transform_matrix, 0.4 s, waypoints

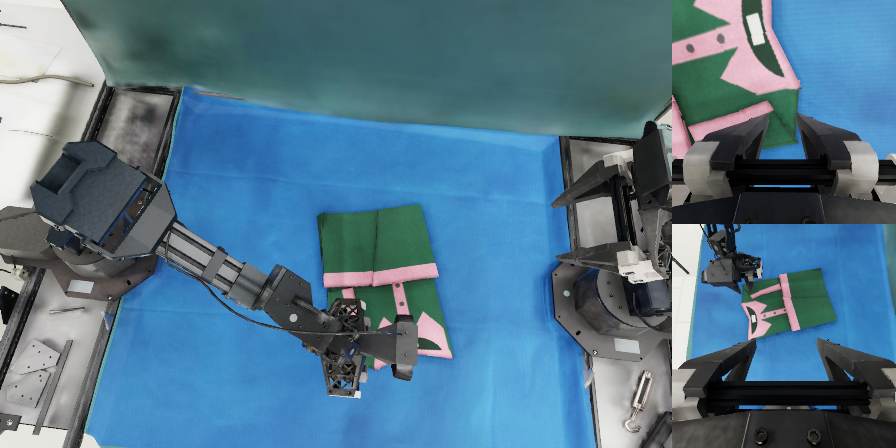R 0 -254 321, 0 69 -73, 100 1 1, 68. L -142 -21 36, 2 -31 -95, -100 -2 -2, 31. Camera -258 20 852, 40 3 -92, 11 -99 2
right matrix: -0.010 1.000 0.001 0.000 0.726 0.006 0.688 -0.254 0.688 0.008 -0.726 0.321; gripper: 0.068
left matrix: 0.013 -1.000 0.023 -0.142 -0.951 -0.019 -0.308 -0.021 0.308 -0.018 -0.951 0.036; gripper: 0.031

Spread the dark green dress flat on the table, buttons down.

right matrix: -0.008 1.000 0.001 -0.001 0.717 0.005 0.697 -0.254 0.697 0.006 -0.717 0.328
left matrix: 0.001 -1.000 0.006 -0.150 -0.941 -0.003 -0.337 -0.027 0.337 -0.005 -0.941 0.051
